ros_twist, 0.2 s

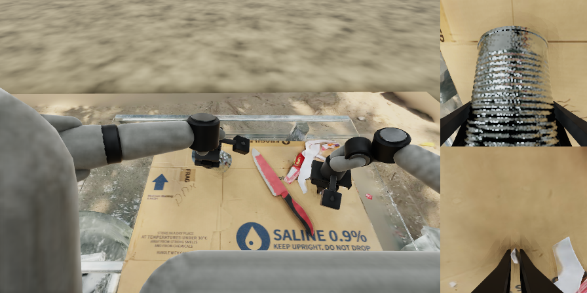R 431 -242 12, 1 -1 -100, 33 94 -1, 8. L 505 97 89, 30 3 -95, -95 9 -30, 70. Base. Camera 63 58 586, 69 1 -72, 1 -100 -1

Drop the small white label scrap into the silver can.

right_twist: {linear: {x: -0.038, y: 0.012, z: 0.054}, angular: {x: 0.05, y: 0.09, z: -0.02}}
right_gripper: {position: 0.000}
left_twist: {linear: {x: 0.101, y: 0.083, z: 0.010}, angular: {x: 1.00, y: -0.08, z: -0.73}}
left_gripper: {position: 0.029}
cmd_vel: {linear: {x: 0.000, y: 0.000}, angular: {z: 0.00}}
